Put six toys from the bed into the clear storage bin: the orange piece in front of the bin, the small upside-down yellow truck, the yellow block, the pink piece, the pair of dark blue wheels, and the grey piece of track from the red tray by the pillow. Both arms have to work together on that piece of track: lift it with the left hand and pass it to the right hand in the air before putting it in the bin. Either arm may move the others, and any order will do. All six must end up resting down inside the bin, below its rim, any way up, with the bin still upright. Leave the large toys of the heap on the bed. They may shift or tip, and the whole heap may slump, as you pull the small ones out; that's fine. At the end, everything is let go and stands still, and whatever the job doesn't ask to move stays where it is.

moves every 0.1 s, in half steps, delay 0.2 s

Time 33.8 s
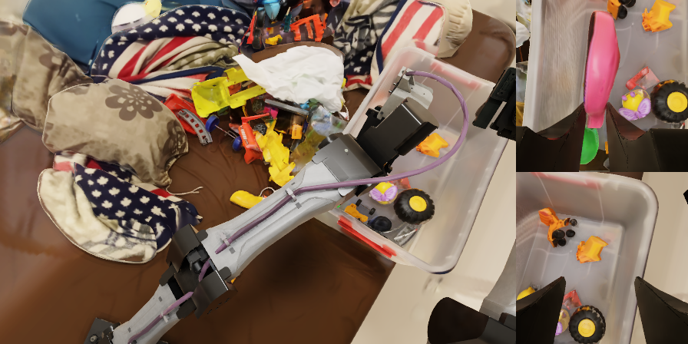C567 R610631332530560574592501462068 L561648327544559568584499446019

R500508502 L526568522507508510490
R500510502 L526556524507510508490
R500510502 L524548520502512506490
R500510502 L517524517502510502490
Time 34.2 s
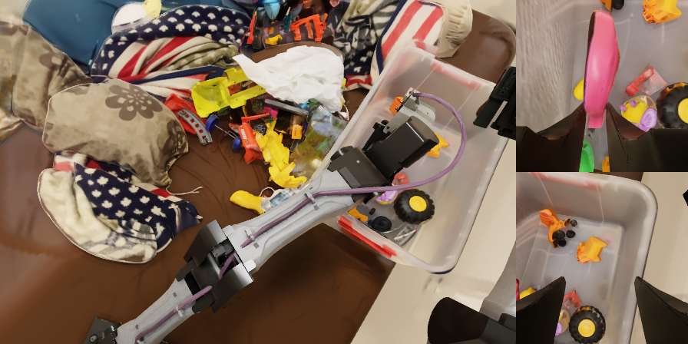C567 R610630332530560574592501462068 L566663329543561567582504443019

R500510502 L515520515500510500490
R500508500 L513510517500510498490
R500508500 L514510521500508498490
R500508500 L508504519500506498490
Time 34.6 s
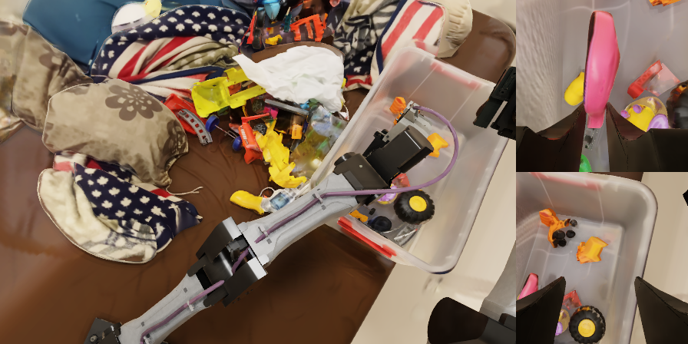C567 R610630332530560574592501462068 L569673330543564564579507439019

R500508500 L501504516
R500506500 L499498514
L497500514
L491502511
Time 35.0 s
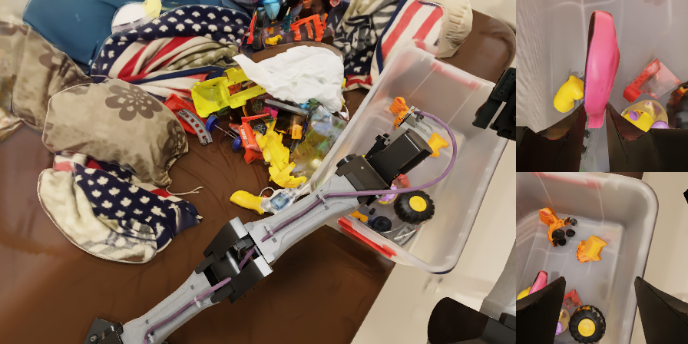C567 R610631332530560574592501462068 L571678330544565562577507437019

L493488513
L495480514
L495476514504502496490
L497476514504502494490
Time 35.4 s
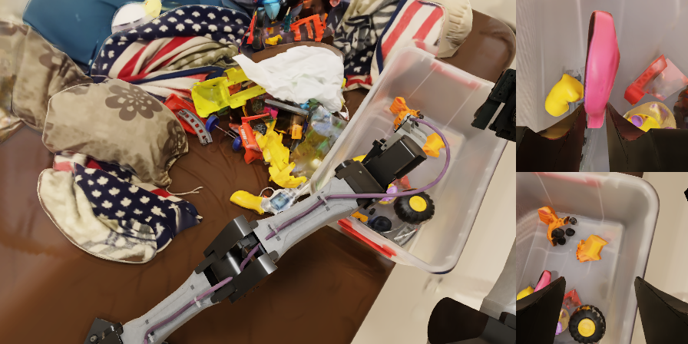C567 R610632332530561574592501462068 L571684330544566561577507437019

L495476514504502496490
L491474513
L489474511
L491474511
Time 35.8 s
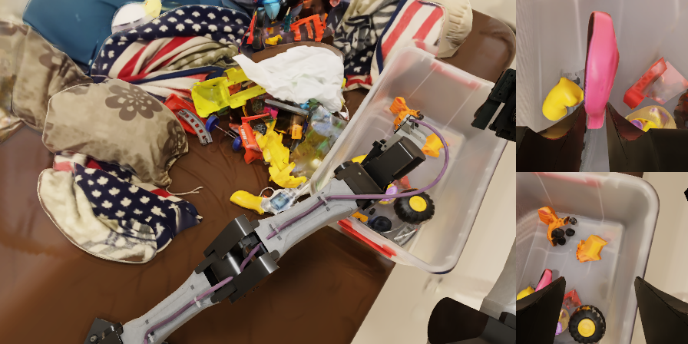C567 R610632332530561574592501462068 L572685330545565562577507437019

L491474511502500498516
L491474511502500498516
L491474511502500498513
L493466513
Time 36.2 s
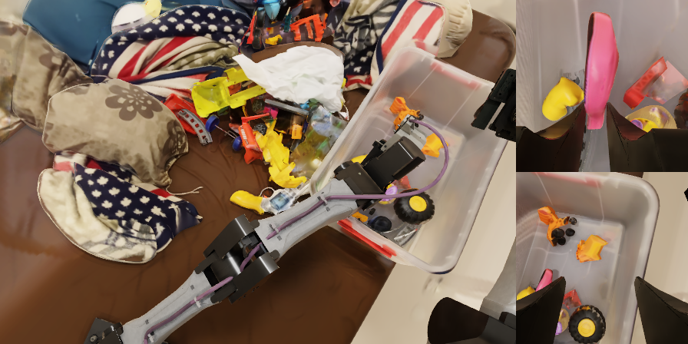C567 R610632332530561574592501462068 L572685330545565561577508436026

L495464512504500494500
L497466510504498494500
L501474508
L504490502
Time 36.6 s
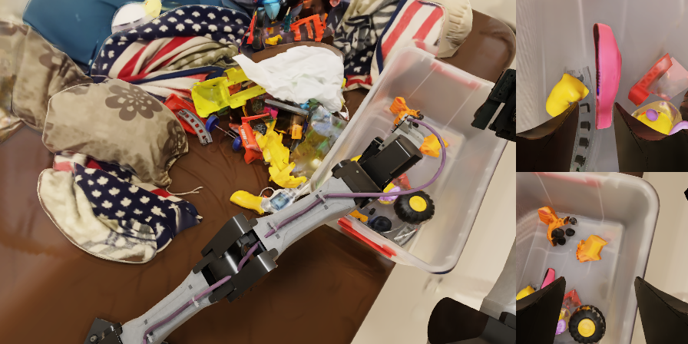C567 R610632332530561574592501462068 L570684331545565561576507436033

L504500500
L504502500
L502504500
L502504500
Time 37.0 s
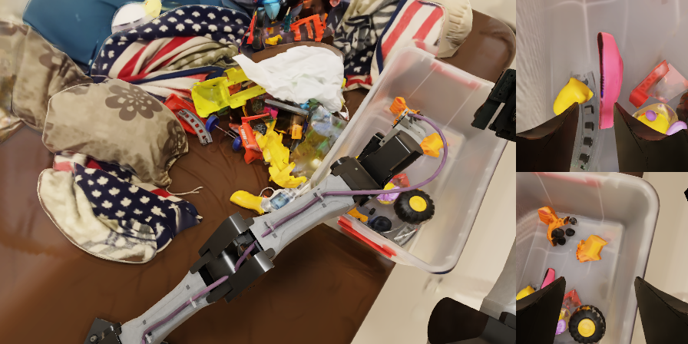C567 R610632332530561574592501462068 L570681331546564562577507436033

L502504500
L502504498
L502504498
L500504500
L500504500
L500504500
L502504500
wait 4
L500504500
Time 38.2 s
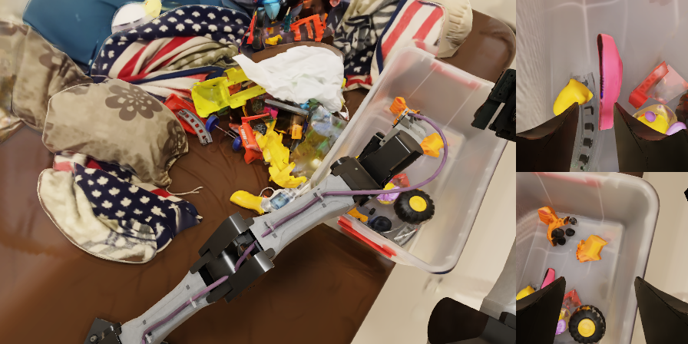C567 R610632332530561574592501462068 L571681332546563562577507436033

L498510498
L498510498
L498510498
L498510498
L498510498
L498510498
L498510498
R484502481504490504500 L498488500
R467504462507480508500 L500466500
R452500446505472510500 L500432498
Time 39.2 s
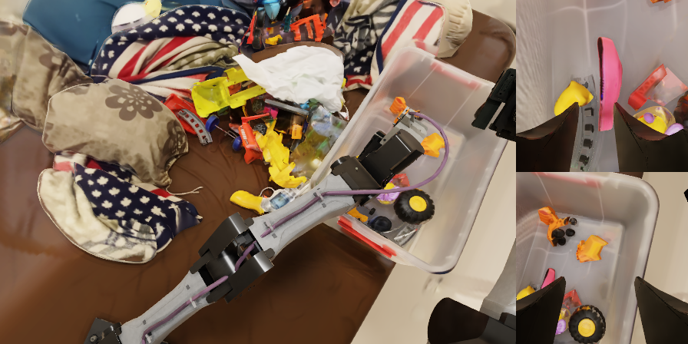C567 R610632332530560574592501462068 L570680332546563562577507437033

R450494450507468508500 L500408496505498492500
R453500464504470506500 L496410494505498492500
R449512468502470506500 L486394495509492489500
R448518470502472506500 L484362497515488483500
